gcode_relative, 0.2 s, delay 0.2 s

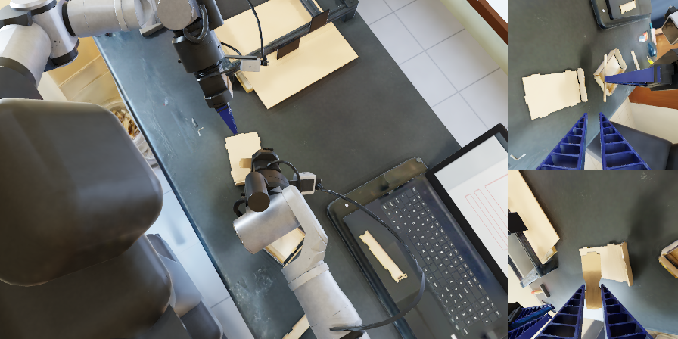R 339 19 113, 34 49 -81, -53 -61 -59, 23. L 341 113 148, -3 -75 -66, -35 -61 71, 17. Camera 159 -212 1043, 17 24 -96, 81 -59 0

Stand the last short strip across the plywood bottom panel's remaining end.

T1 G91 G1 X3.4 Y7.3 Z2.9 A1.0 B-1.2 C1.3 S18.2
T2 G91 G1 X-0.2 Y-1.0 Z0.4 A0.0 B0.0 C0.0 S16.4
